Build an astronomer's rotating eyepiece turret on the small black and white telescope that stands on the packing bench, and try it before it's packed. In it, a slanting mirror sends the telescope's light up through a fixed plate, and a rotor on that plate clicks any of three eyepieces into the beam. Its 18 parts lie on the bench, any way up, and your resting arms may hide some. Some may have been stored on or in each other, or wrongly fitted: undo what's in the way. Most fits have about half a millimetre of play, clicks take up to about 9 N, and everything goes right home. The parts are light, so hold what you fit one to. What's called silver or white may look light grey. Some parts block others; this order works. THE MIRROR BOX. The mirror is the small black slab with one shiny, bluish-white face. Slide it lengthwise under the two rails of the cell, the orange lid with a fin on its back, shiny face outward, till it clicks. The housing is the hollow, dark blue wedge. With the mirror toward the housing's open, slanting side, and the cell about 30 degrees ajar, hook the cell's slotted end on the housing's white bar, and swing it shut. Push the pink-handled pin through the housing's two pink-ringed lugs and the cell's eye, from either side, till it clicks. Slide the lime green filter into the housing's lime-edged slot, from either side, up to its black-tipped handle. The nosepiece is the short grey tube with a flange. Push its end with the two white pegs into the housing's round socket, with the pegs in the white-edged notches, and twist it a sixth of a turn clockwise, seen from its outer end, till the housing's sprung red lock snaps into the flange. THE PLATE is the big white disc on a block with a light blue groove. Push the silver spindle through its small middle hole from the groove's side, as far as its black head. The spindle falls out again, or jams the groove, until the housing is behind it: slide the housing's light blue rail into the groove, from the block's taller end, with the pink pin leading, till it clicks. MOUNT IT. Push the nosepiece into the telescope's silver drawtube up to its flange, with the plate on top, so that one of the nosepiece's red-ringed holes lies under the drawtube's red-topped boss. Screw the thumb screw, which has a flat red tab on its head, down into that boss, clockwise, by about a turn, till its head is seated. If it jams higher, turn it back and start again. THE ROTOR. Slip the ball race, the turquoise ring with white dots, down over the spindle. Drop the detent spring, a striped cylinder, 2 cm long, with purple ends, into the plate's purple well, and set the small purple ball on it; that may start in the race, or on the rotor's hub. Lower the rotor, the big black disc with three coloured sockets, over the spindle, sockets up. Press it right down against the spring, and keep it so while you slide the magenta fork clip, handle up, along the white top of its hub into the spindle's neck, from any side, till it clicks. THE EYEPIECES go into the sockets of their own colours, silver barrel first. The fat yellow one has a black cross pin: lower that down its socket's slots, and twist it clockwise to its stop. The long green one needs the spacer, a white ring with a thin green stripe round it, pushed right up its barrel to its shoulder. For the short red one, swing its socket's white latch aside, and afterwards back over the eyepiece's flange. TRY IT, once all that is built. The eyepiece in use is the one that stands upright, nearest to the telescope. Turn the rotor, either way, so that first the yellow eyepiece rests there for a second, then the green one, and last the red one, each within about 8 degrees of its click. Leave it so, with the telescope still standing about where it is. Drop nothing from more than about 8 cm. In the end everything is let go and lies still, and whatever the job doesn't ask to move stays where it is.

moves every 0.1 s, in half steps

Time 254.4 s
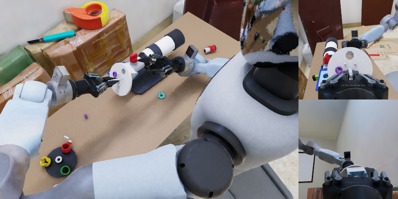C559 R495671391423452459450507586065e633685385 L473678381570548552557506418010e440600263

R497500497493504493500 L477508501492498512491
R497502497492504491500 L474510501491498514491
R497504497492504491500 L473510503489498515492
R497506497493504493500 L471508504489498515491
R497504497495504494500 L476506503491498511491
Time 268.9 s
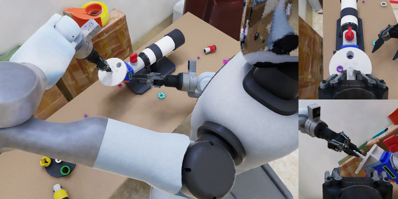C559 R484686388400495505501565576065e648682364 L463686399527592528564504423019e444581294

R503480500 L500490497e507484502
R501444499500500500460 L489454488
R503404500501500499460 L480416478
R501414499503498503463 L479432489
R501462499501498504482 L492474499
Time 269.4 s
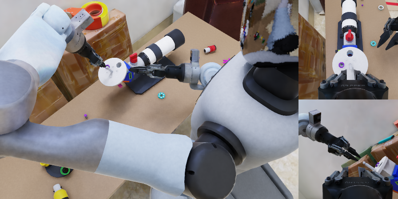C559 R484673388400495505501565576023e649681366 L460675396527592528564505423019e446575289

R501498501500500500493
hold
hold
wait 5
R508514509500502497500e508494501
R529550533500506484500e525480502
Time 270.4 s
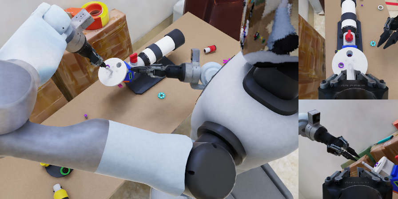C559 R486675390400498506503565576019e651679367 L460675396527592528564505423019e446575289

R561600566499510469500e549460504
R598638592501516456500e570438510
R636660612502518445500e583416515
R670662619502518436500e585396524
R695646627507518432500e580382533
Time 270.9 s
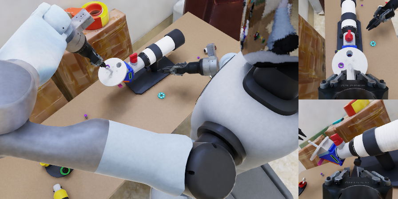C559 R518710415411541520541553574019e668660371 L460675396527592528563505423019e446575289

R705620623510514433500e568372544
R698588615510510435500e553370554
R679556609511504440500e534374563
R647530594510500445500e514386567
R615512582511498453500e500402569
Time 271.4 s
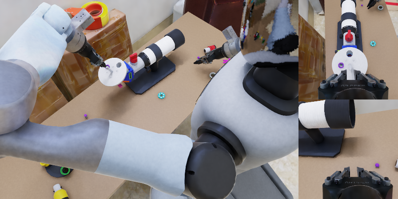C559 R559727440442577529564520574019e678631384 L460675396527592528563505423019e446575289

R581500564509494462500e490420565
R552496547508494469500e485438556
R532496533504496478500e485458543
R516498518502496487500e490476525
R508500509e497490508
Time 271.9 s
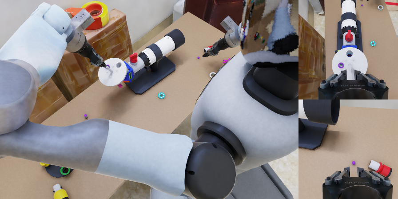C559 R571726451461587531562500578019e675617397 L460675396527592528563505423019e446575289

R505502503
hold
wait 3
R500504503
R498508504500502500500
R497510503
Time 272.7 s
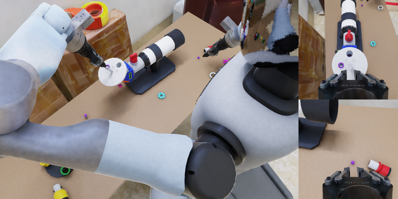C559 R571727452461587531563500578019e674617399 L460675396527592528563505423019e446575289

R496508504e489484523
R494508505500502500500e486482526
R497510505
R498510504500502500500
R500510503
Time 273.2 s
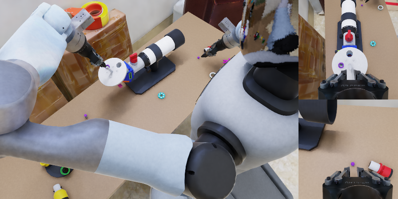C559 R570729453462587532564500577019e671614403 L460675396527592528563505423019e446575289

R497510503
R496508504500502500500
R496508504
R494508505501502501500
R495508507
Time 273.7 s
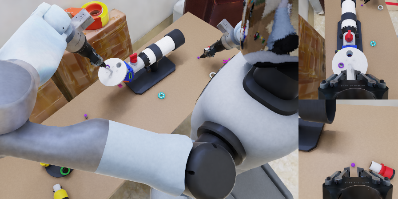C559 R569731453462586533565500576019e669613406 L460675396527592528563505423019e446575289

R497510505500502500500
R497508505e485490522
R496508504
R498510504500502500500
R497510505
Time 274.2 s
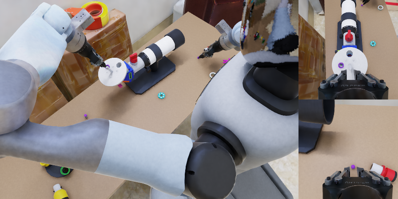C559 R568733455462586533566500575019e666611411 L460675396527592528563505423019e446575289

R500512503499502499500
R500510503
R500508503
R501508501
R501508501
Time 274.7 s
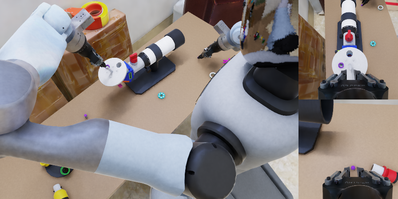C559 R567734456462586533566500575019e663610414 L460675396527592528563505423019e446575289

R500508500
R500506500
R501508501
R501508501
R500508500
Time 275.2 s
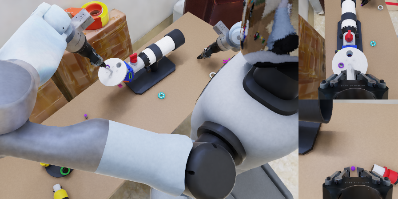C559 R566736456462586533566500575019e661610416 L460675396527592528563505423019e446575289

R500506500
R501506501
R501508501
R501508499
R501506499
